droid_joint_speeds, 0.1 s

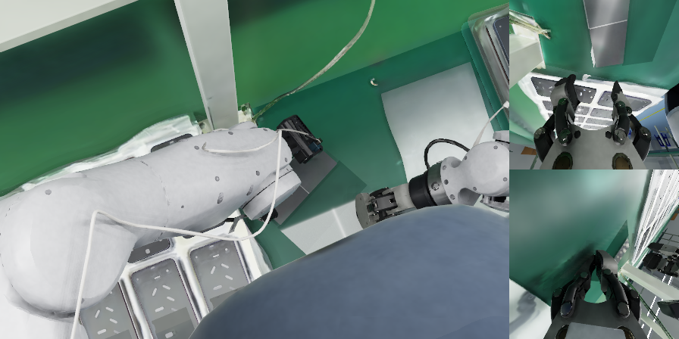R joints -69 -25 25 -95 -157 2 -30, 234 -183 10, 9 70 -70, 15 69 71, 0. L joints -11 -102 50 -79 -21 6 -39, 322 -23 65, 2 1 -100, -96 -27 -2, 60. Camera 188 24 1068, 17 -7 -98, -38 -93 0

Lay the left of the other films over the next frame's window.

[0.00, 0.00, 0.00, 0.00, 0.00, 0.00, 0.00, 1.00, 0.24, 0.07, -0.24, 0.12, 0.20, 0.07, -0.17, 0.50]
